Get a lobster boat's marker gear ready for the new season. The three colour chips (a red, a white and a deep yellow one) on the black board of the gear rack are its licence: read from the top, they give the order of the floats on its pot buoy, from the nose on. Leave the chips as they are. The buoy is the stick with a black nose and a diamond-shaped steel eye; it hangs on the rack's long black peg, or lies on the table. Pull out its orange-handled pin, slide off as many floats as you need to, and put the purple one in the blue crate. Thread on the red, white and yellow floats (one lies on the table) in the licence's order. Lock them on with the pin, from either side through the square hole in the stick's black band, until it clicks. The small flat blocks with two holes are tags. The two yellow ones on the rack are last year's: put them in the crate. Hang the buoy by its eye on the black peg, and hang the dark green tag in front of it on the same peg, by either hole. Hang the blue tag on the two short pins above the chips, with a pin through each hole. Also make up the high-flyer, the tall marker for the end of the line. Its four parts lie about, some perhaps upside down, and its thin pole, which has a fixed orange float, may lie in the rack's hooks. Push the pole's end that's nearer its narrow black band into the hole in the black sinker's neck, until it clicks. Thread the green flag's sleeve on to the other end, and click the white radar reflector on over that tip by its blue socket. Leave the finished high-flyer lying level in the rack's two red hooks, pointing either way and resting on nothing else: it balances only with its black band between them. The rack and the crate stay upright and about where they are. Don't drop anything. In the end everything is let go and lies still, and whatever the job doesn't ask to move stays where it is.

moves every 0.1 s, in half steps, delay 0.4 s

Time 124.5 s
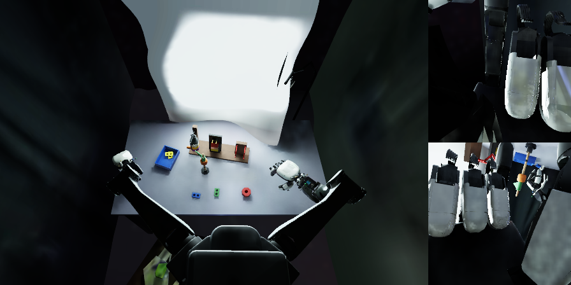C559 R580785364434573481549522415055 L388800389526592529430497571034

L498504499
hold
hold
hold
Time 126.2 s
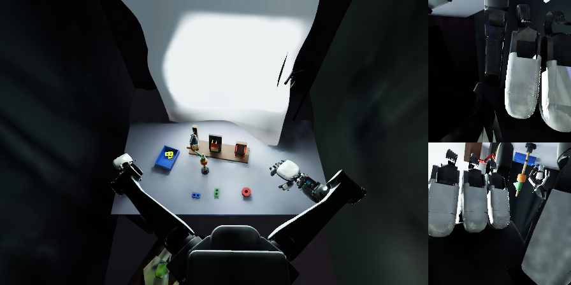C559 R580785364434573481549522415055 L387808389528592529426501567029

L500500500500500500486
hold
hold
hold
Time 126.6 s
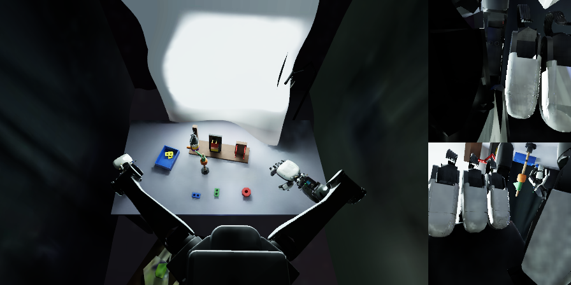C559 R580785364434573481549522415055 L387808389528591530426501567019

hold
L493480496
L488462493
L489460499499506504490
L496462507502508506490
L521462523504518507490
L543462533505526509490
L555454540506532513490
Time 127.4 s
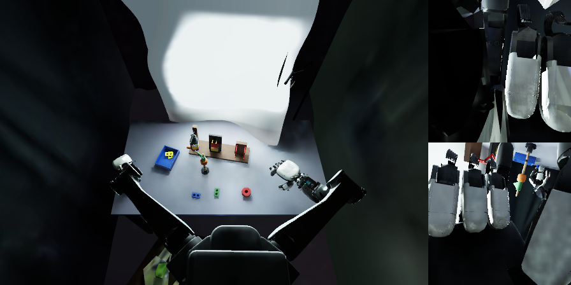C559 R580785364434573481549522415055 L387806388529591528426502568019

L555448540509534516490
L554444536511534518490
L553444532511534518490
L556444527509534518490
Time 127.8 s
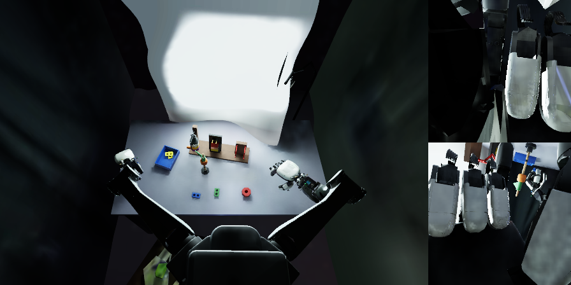C559 R580785364434573481549522415055 L392799392527593526436497577019

L555444524510532520490
L556446519514532519490
L554448515514532519490
L557448510512532521490
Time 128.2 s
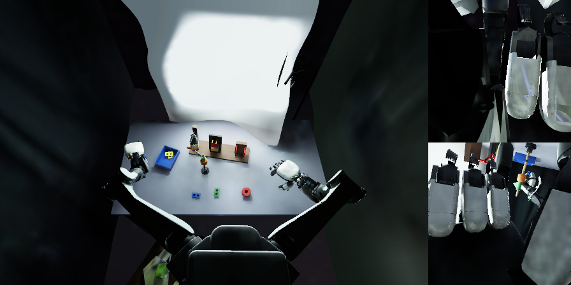C559 R580785364434573481549522415055 L403790398521595525458486590019

L559446510514530521490
L564448506516530518490
L566448504516530518490
L569450501516532520490
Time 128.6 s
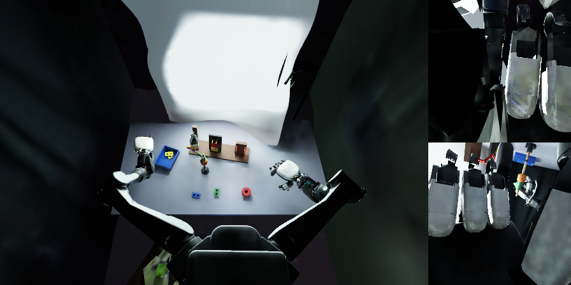C559 R580785364434573481549522415055 L413781402513595528483475595019

L570448498518532518490
L573450493518532518490
L572450491518530518490
L576450490518530518490
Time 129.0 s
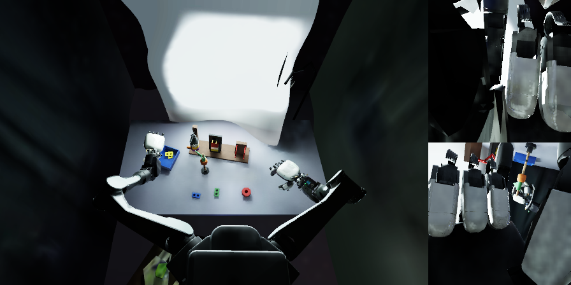C559 R580785364434573481549522415055 L426772403505594535507465593019

L576452488518532518490
L571456486517530516490
L566460485518528518490
L543472490512518511490
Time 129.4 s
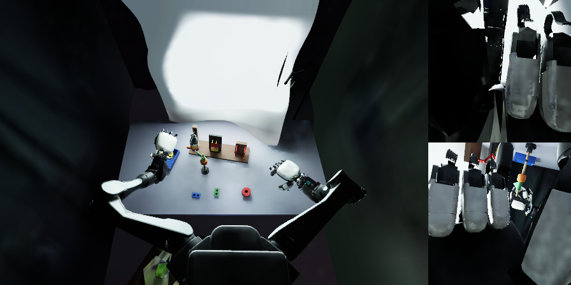C559 R580785364434573481549522415055 L440762402501589545532457584019

L544474487512520513490
L550470485514524519490
L558466483519528522490
L557470481519528524490
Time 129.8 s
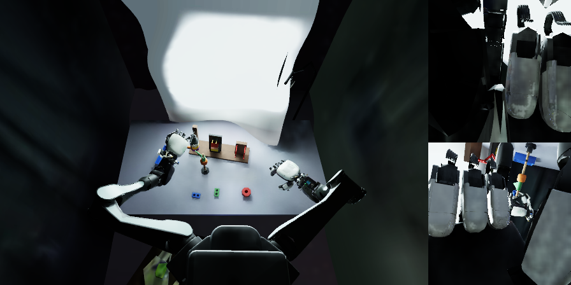C559 R580785364434573481549522415055 L453754400501584555553453571019

L551476481517526524490
L547480482517526524490
L543484483518524526490
L539488484519522528490
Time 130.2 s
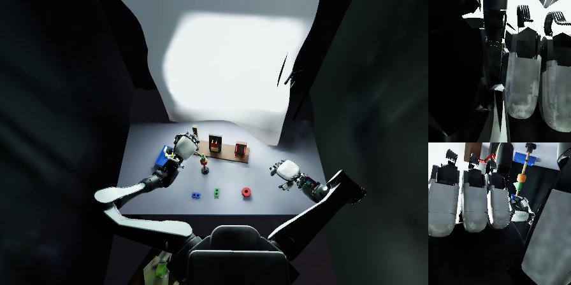C559 R580785364434573481549522415055 L463749397500577563570454555019

L539494483519522528490
L536498481519524528490
L534504480518524526490
L532508480519522528490
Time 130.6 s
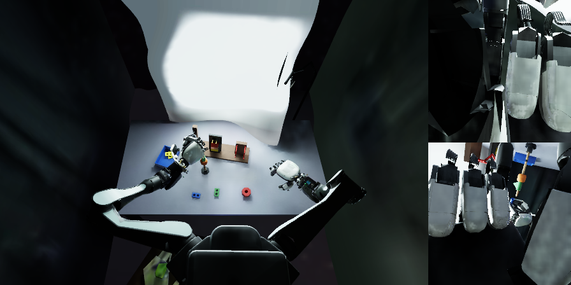C559 R580785364434573481549522415055 L472745394499569573585463537019

L530512481516520527490
L528512481513518523490
L520512484509516518490
L515510487508512514490
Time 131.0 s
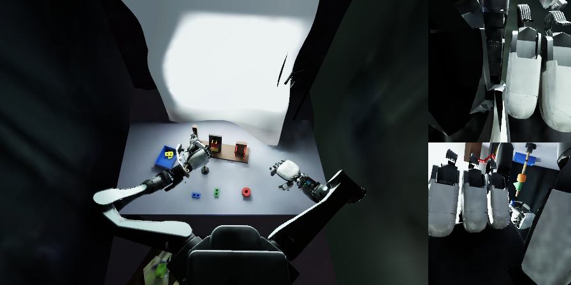C559 R580785364434573481549522415055 L479745391498558582595476519019

L512508490508510512490
L510510491505508511490
L510510491505510511490
L509510489507510510490
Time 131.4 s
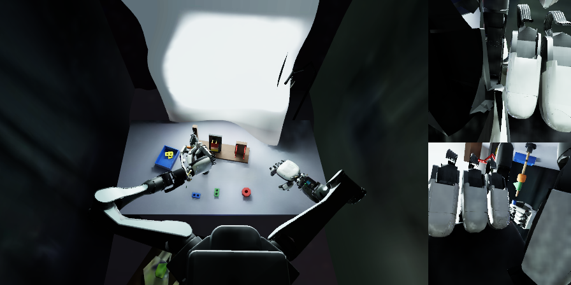C559 R580785364434573481549522415055 L483746387500550587599490506019

L508506491507506508490
L503504497
hold
hold
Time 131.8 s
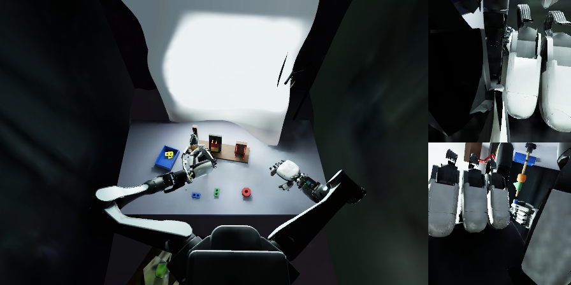C559 R580785364434573481549522415055 L486748385502546589600497499019

hold
L501508502497500497490
L502514506494500495490
L500518506494500495490
L499516504
L499516502
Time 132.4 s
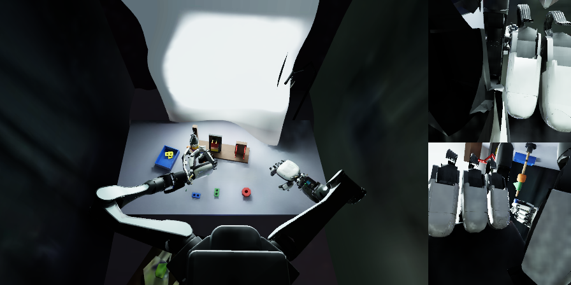C559 R580785364434573481549522415055 L486749385503545589600500497019

L501514502
L501514502
L500510500
L500506500
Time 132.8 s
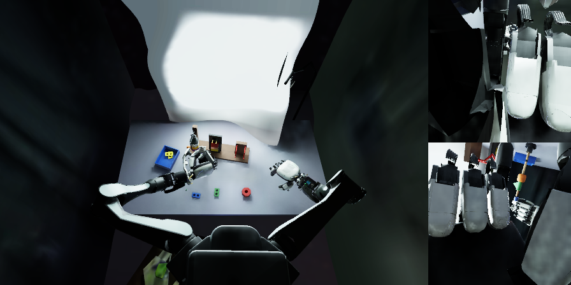C559 R580785364434573481549522415055 L486752386504547588600497497019

hold
hold
hold
L498506501
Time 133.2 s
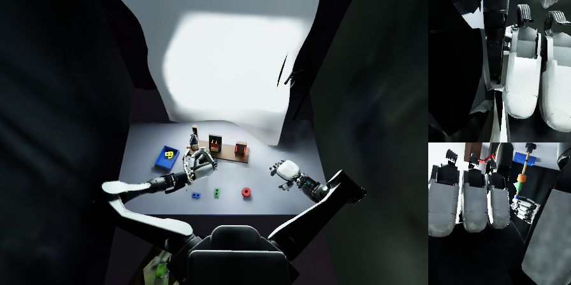C559 R580785364434573481549522415055 L486754386504547588600497497019

L500514500
L500514500
L502514501
L501514502
L500514500
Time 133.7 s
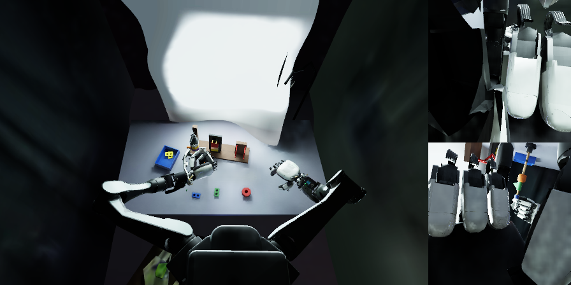C559 R580785364434573481549522415055 L486754386504547588600497497019

L500518500
L500520500
L500520500
L499514498
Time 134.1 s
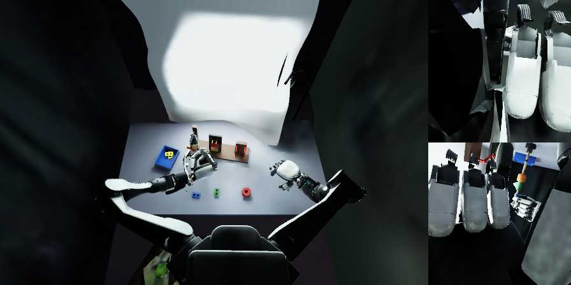C559 R580785364434573481549522415055 L487756386505545589600497496019

L499508498
L499508498
L499508498
L498508499
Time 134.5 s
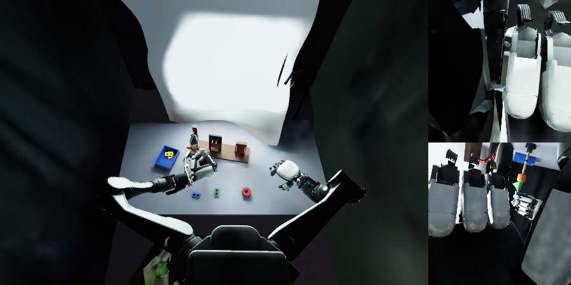C559 R580785364434573481549522415055 L487758386505545589600497496019

L498508499
L499506498
L500506500
L498506501
L498506501
L500506500
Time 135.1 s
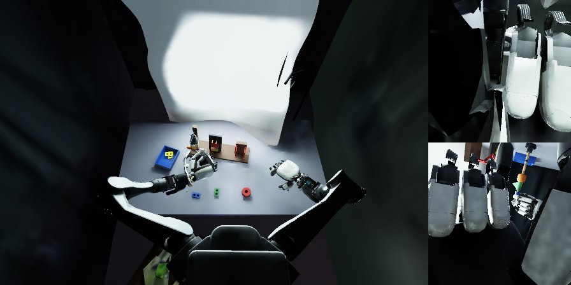C559 R580785364434573481549522415055 L487758386505545589600496496018

L499504498
L499504498
L500504500
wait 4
L499500498
L499498498
hold
hold
L498498501500500500522
L498498501500500500522
L498498501500500500517
L503482503507502496510
L507476504507502494507
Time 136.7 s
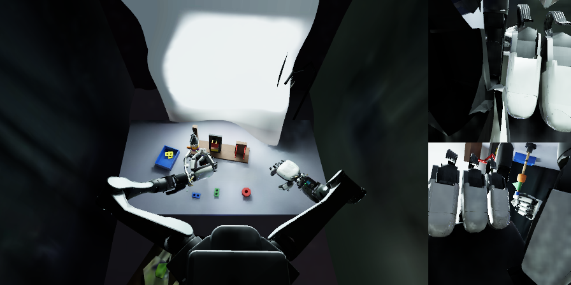C559 R580785364434573481549522415055 L487758386505546589600496496019

L503484503505502496506
L502490501504500499505
L500496500
hold
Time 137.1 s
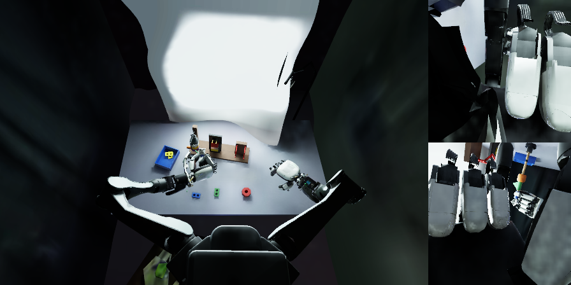C559 R580785364434573481549522415055 L486761386503549587600498497028

hold
hold
hold
R529494494490506503500 L500494477
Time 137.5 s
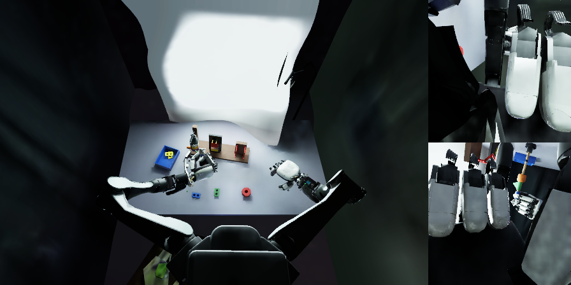C559 R580785364434573481549522415055 L487759386504547588600497497029

R559488489483514505500 L499488452
R553490497491510498500 L499492461
R555486503494512500500 L500502473496502499505
R562482497487516506500 L501506481494502500505
R553490497490512501500 L500506485494500500505
R528494504 L504510484492502500508
R505496503 L506520477486504502508
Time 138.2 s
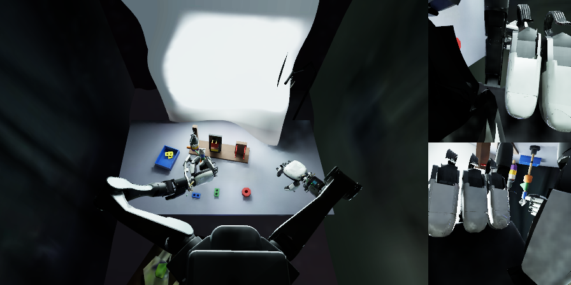C559 R588783362430568479542516411055 L487758380505547588600497496030

L501516483490502503508
L498508492496502501507
L493504498496500501508
L494500500498500501507
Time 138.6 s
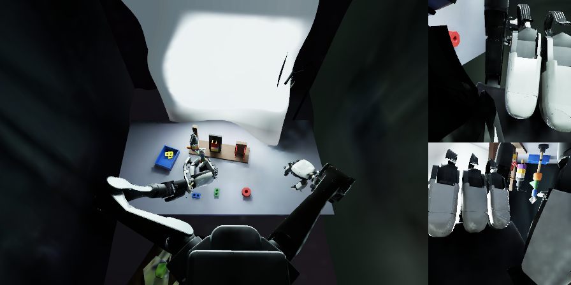C559 R596781362428566481536512407055 L487759377506552585600496496032

L493500504498500501509
L493504506498500501508
L497522511494500502513
L503538516490500503512
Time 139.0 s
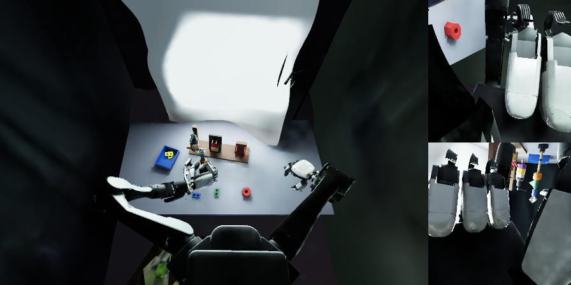C559 R596781362428566481536512407055 L487761375506556583600497495036

L506534513492502502509
L507530510492502500511
L505526511492500500510
L505522511494500502508
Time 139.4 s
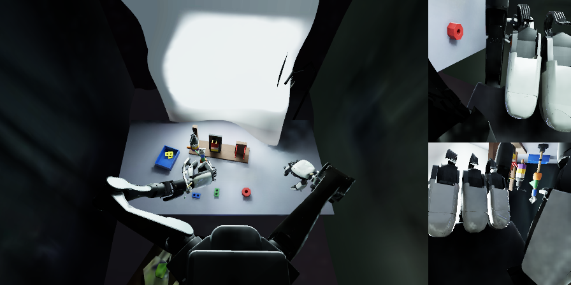C559 R596781362428566481536512407055 L486763377505559581600497496043

L505518509494500502506
L504516507494500502505
L502516508496500501505
L504516507496500501500
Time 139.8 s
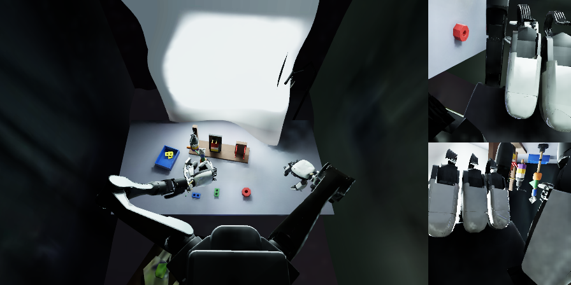C559 R596781362428566481536512407055 L486769379505564577600497496050

L504516505
L503512503498500501500
L502506501
hold
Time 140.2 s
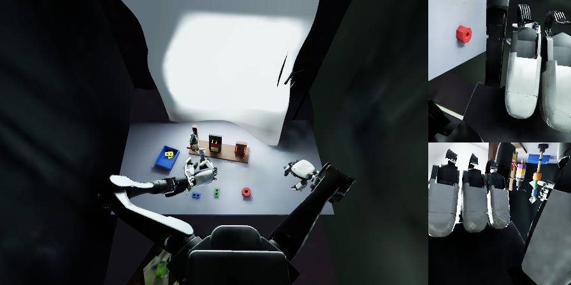C559 R596781362428566481536512407055 L486772380504566575600498497051

hold
hold
L501510510
L499516517498502499500
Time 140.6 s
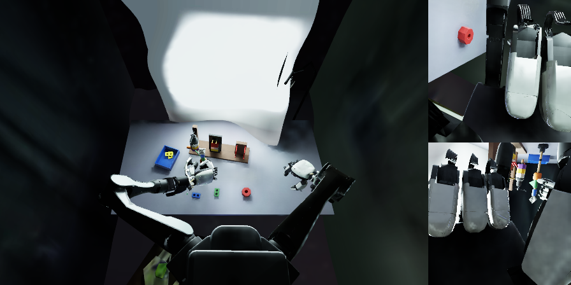C559 R596781362428566481536512407055 L487773381503567574600498497052

L499516519
L501512516
L502510514501500496500
L503510512
L501510510
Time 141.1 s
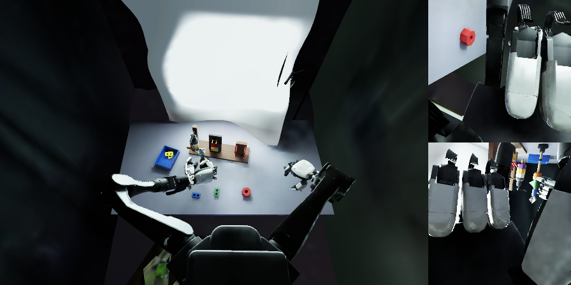C559 R596781362428566481536512407055 L486776383503569573600498497052

L501512510
L502510506
L502506501498502501463
L502502499498502501463
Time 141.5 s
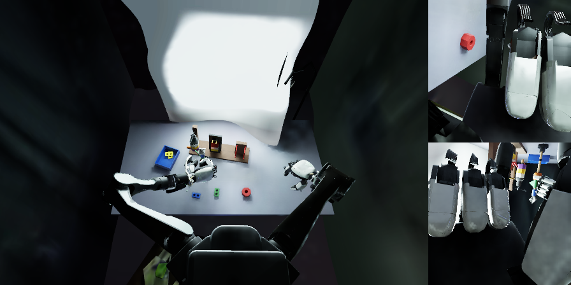C559 R596781362428566481536512407055 L486777386505568573600497497052

L500500500502500499476
L500498500502500499485
L500500500500500500485
L500500500500500500485
